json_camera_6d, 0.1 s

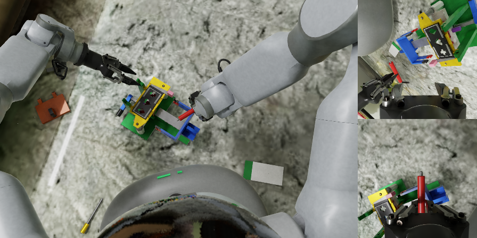R 51 -30 1050, -16 7 98, 53 85 2, 16. L -139 -130 1018, 79 30 53, -28 -60 75, 66. Camera 1261, 0 -24 -97
{"right": {"position": [0.051, -0.030, 1.050], "rotation": [0.835, -0.522, 0.176, 0.527, 0.850, 0.022], "gripper": 0.016}, "left": {"position": [-0.139, -0.130, 1.018], "rotation": [-0.547, 0.742, 0.388, -0.278, -0.598, 0.752], "gripper": 0.066}}

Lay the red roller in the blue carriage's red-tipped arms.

{"right": {"position": [0.013, -0.035, 1.058], "rotation": [0.779, -0.601, 0.180, 0.600, 0.797, 0.067], "gripper": 0.000}, "left": {"position": [-0.139, -0.130, 1.018], "rotation": [-0.547, 0.742, 0.387, -0.279, -0.598, 0.752], "gripper": 0.066}}
